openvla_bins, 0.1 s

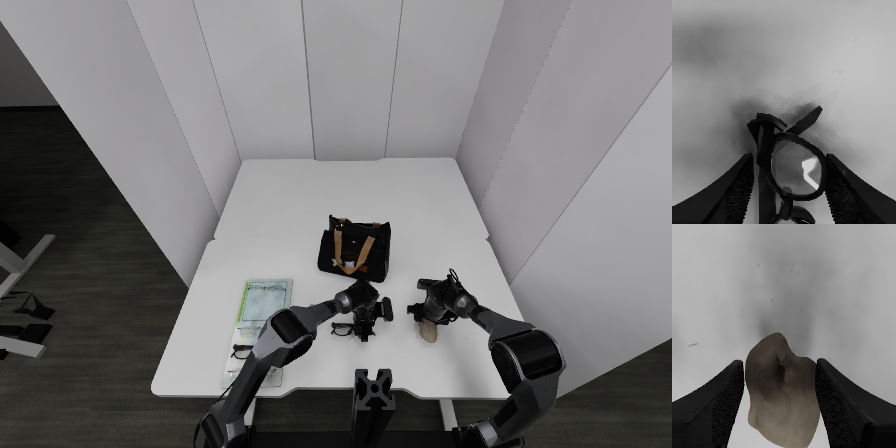R 286 299 943, 4 58 82, 99 9 -12, 50. L 86 342 986, 2 70 72, 1 72 -70, 48. Camera 973, -2 -69 -72

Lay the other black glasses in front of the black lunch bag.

128 128 128 128 128 128 102 128 129 130 127 128 128 106
